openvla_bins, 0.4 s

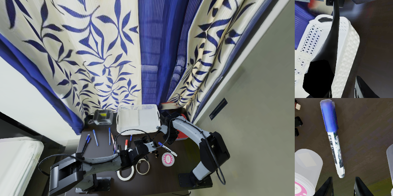R 156 301 797, 4 78 63, 66 -49 57, 25. L -5 275 783, 39 -30 87, 42 90 13, 29. Camera 901, 0 -63 -78

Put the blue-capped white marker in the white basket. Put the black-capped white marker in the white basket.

121 142 135 125 122 119 89 84 149 122 73 99 51 78
